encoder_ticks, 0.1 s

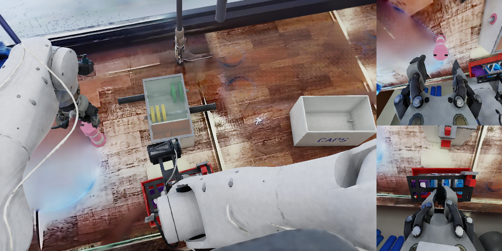R joints 57 -100 -43 -112 117 38 -8, 351 23 118, 38 3 -92, 8 -100 0, 8. L joints -32 -79 61 -49 -56 -6 -70, 559 226 145, 0 1 -100, -34 -94 -1, 60. Camera 188 38 898, 37 -8 -92, -21 -98 0
2696,915,1557,779,3381,2481,1953,8,1685,1150,2745,1489,1405,1975,1254,60

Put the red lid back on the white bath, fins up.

2696,916,1556,779,3380,2480,1950,0,1677,1151,2742,1488,1402,1974,1247,60
